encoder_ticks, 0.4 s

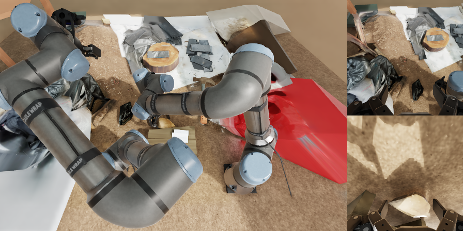R joints -27 -117 -102 -79 101 11, 284 68 21, -38 -32 -87, 73 -68 -7, 87. L joints -45 -54 -110 -85 69 42, 380 360 416, 48 -3 -88, -2 -100 2, 88. Camera -194 39 1002, 48 -2 -88, -1 -100 2
1736,717,889,1145,3201,2177,87,1532,1437,792,1076,2834,2522,88

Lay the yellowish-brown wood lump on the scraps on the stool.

1737,713,880,1155,3201,2177,88,1532,1437,792,1076,2834,2522,88
